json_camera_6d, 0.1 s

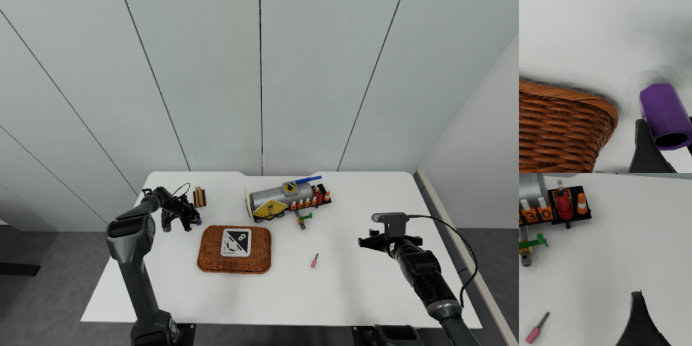R 370 184 736, 9 -10 99, 99 -6 -9, 40. L -267 192 1010, 41 48 77, -29 -73 62, 30. Camera 955, -2 -63 -77
{"right": {"position": [0.370, 0.184, 0.736], "rotation": [-0.065, -0.994, -0.092, 0.994, -0.057, -0.094], "gripper": 0.040}, "left": {"position": [-0.267, 0.192, 1.010], "rotation": [-0.861, 0.482, 0.161, -0.294, -0.731, 0.616], "gripper": 0.030}}

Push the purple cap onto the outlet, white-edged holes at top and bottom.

{"right": {"position": [0.340, 0.154, 0.740], "rotation": [-0.313, -0.882, -0.353, 0.949, -0.299, -0.096], "gripper": 0.038}, "left": {"position": [-0.262, 0.170, 0.979], "rotation": [-0.943, 0.242, 0.227, -0.088, -0.842, 0.533], "gripper": 0.000}}
